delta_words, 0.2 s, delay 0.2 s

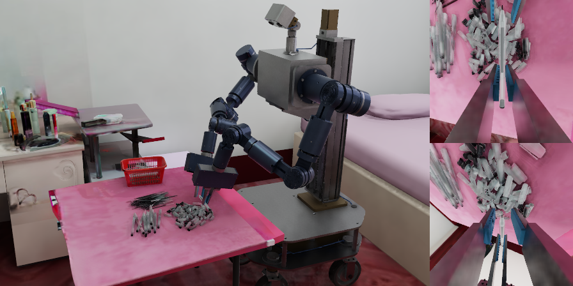R -64 830 1652, -18 85 -50, 87 37 31, 24. L -37 824 1580, -31 94 12, 91 26 33, 8. Camera 908, 0 34 94, 100 0 0

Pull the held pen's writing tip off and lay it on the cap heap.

R up 1 near 3 tipaway 0 close 10 L right 0 close 8
